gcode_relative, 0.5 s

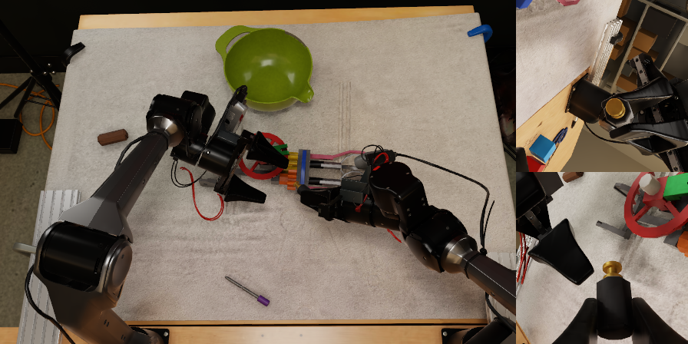R 246 -18 147, 35 81 -48, 39 -59 -71, 18. L 274 52 159, -32 -89 -33, 33 -43 84, 91. Camera -33 17 968, 37 6 -93, 0 -100 -7

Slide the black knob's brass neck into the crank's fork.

T1 G91 G1 X26.3 Y0.0 Z-8.0 A-2.1 B17.7 C-9.3 S0.0
T2 G91 G1 X15.2 Y24.1 Z-16.2 A1.8 B-19.0 C-6.6 S91.9
